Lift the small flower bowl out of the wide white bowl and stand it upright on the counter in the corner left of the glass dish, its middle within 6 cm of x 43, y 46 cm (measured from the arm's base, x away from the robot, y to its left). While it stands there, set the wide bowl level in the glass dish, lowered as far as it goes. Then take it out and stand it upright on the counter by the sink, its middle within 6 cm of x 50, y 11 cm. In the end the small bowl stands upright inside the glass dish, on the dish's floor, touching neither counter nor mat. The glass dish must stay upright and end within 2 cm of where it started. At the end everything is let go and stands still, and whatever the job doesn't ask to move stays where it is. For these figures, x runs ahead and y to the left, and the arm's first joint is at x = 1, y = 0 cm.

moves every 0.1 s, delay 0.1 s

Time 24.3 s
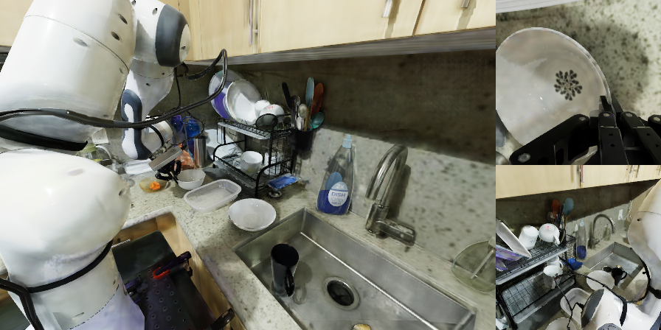C525 R420619452530593523429537440004e444481361

R499502510
R499502509
R499501509
R499501509
R499501508
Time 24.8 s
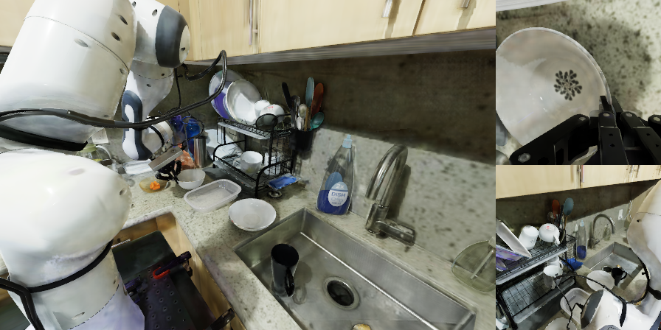C525 R420619453530592524430538440004e444482361

R499501505
R499500503
hold
hold
hold
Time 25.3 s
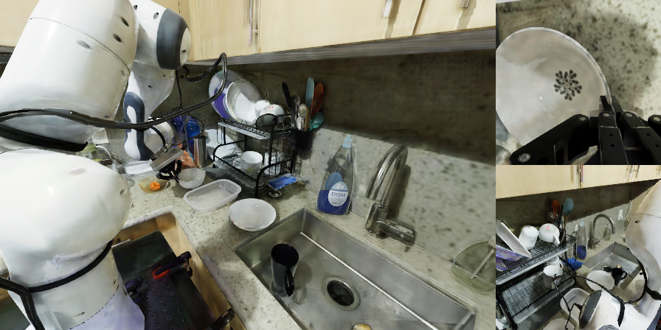C525 R420619455530592525430539440004e444482362

hold
R499499499500500500522
R499497499500500500522
R498492497500500500521
R498487496499500500512
R497474492
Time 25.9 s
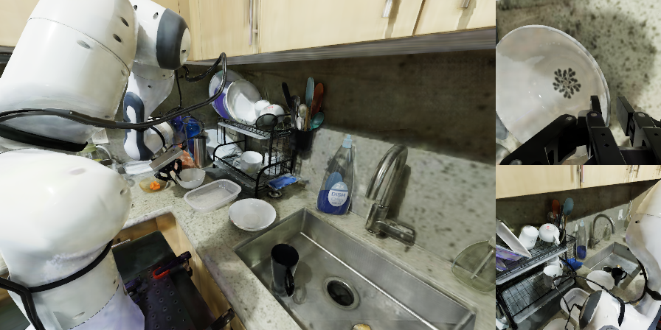C525 R419619455529592526430539440026e444481361

R495461488
R506458478
R519460468498501498500
R534470458498504496500
R541480453498506496500
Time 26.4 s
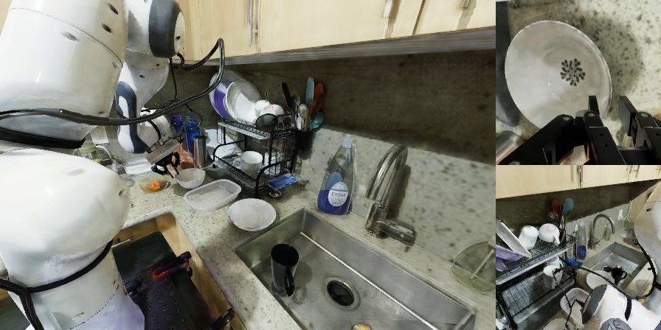C525 R420609453529592527429540442026e443476356

R542487451499508496500
R541491451500511496500
R540492452500512496500
R540492454501512495500
R541492456502512495500
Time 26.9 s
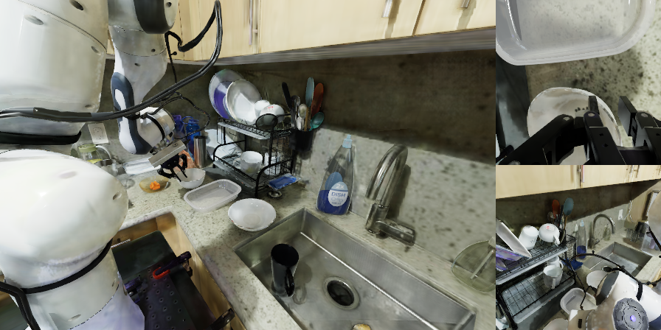C525 R433608440536591522424542451026e444469347

R542492457502512495500
R542492457502512495500
R541491458502511495500
R541491458502511495500
R541491458502511495500
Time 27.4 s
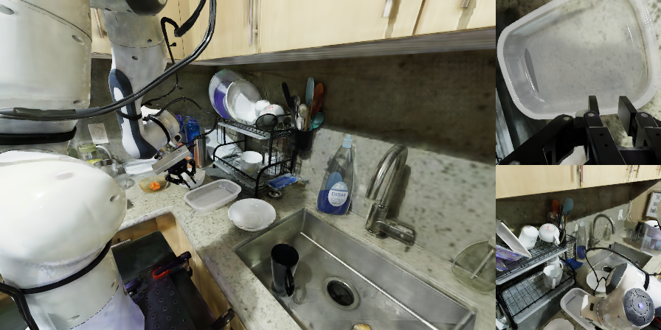C525 R447608428543588518420547463026e443466341

R541492458502512495500
R540492458502512495500
R540492458502512494500
R540492458502511494500
R541492458502511494500
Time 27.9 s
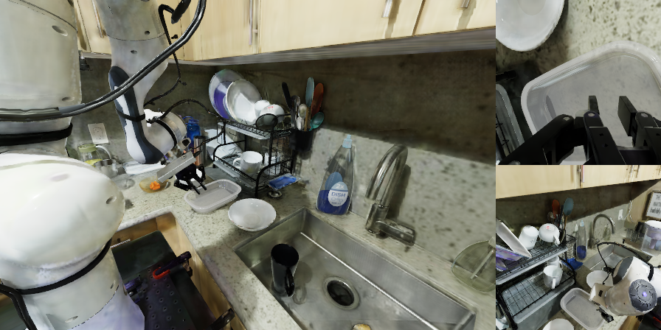C525 R460609416549586513417551477026e443463336

R541492458502511494500
R531492467501508495500
R528493469501506496500
R525494472501505496500
R525495472501504497500
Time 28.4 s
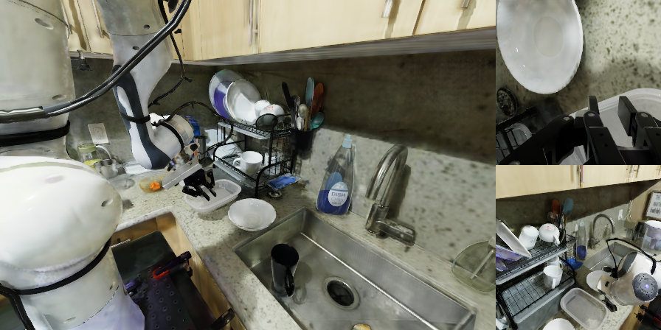C525 R470609408553584509417554485026e444461332

R520495477500503497500
R518495479
R515495481
R514496482
R514496482
